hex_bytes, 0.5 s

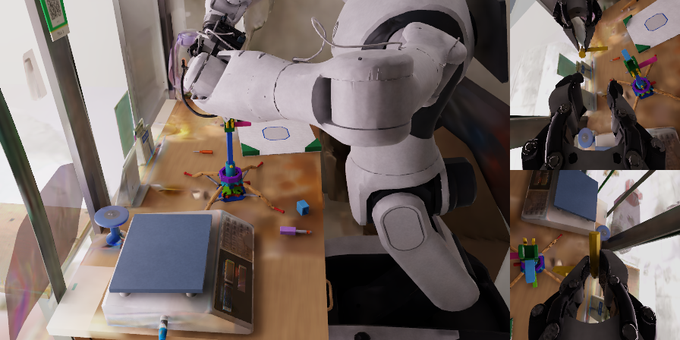R -149 454 1061, -27 51 -82, -84 -53 -5, 12. L -107 423 945, -16 40 90, 86 50 -7, 29. Camera 825, 0 58 82, 100 0 0

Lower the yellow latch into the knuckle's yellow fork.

84A74387274A7F98BBFFF800800800800800800C56
